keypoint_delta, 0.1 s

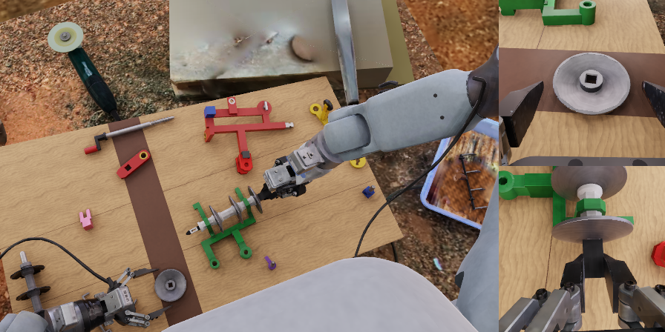R 37 1039 280, -51 85 -17, -46 -10 88, 17. L -193 1074 72, 79 50 35, 40 0 -91, 85. Camera 1213, 0 95 32, 100 0 0

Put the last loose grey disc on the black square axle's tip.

R500500500492498515508502485 L506505503503499497498500505
